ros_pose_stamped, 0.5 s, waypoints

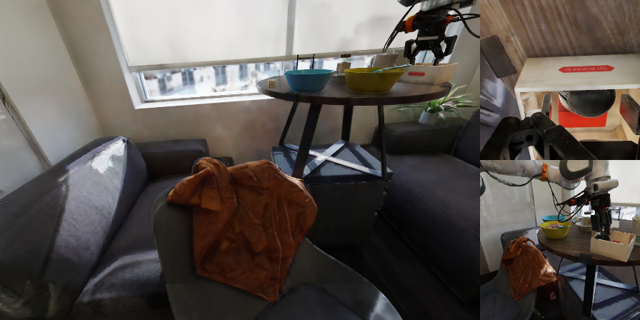R 546 -483 52, -4 -20 -98, 100 -9 -2, 69. Camera 191 530 144, 77 -42 -49, -50 -86 -5
pose: {position: {x: 0.5462, y: -0.4828, z: 0.0524}, orientation: {x: 0.735, y: 0.670, z: -0.082, w: 0.059}}
gripper: {position: 0.0691}

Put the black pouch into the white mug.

pose: {position: {x: 0.5487, y: -0.4836, z: 0.0476}, orientation: {x: 0.735, y: 0.670, z: -0.077, w: 0.070}}
gripper: {position: 0.0688}
